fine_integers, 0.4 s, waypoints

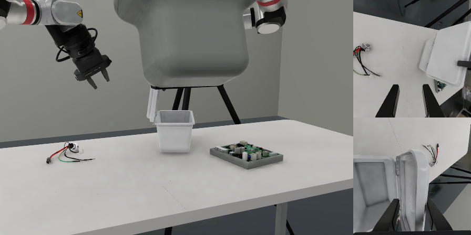R 368 -78 241, 13 50 -86, 31 80 52, 45. L 351 132 259, 39 -47 -80, -3 -87 49, 39. Camera -839 360 382, 90 -38 -20, -39 -92 0
36757,-7757,24082,5258,29361,8302,4477,35138,13249,25873,25744,920,5320,3906

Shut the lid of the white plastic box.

35806,-10334,23668,4982,28718,10686,4390,35145,13269,25863,25747,934,5320,3920
